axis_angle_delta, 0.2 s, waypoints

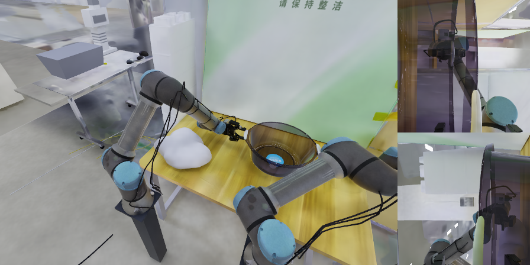R 603 -471 154, -1 98 21, -1 21 -98, 60. L 560 -61 151, -15 -98 14, 3 14 99, 60. Camera -330 -189 886, 69 33 -64, 43 -90 -1

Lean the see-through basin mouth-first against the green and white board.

right position: 0.1 0.5 -0.1; rotation: -0.79 -0.57 0.23 0.1; gripper: 6.0
left position: 0.2 -0.4 0.1; rotation: 0.22 -0.98 -0.02 0.2; gripper: 6.0
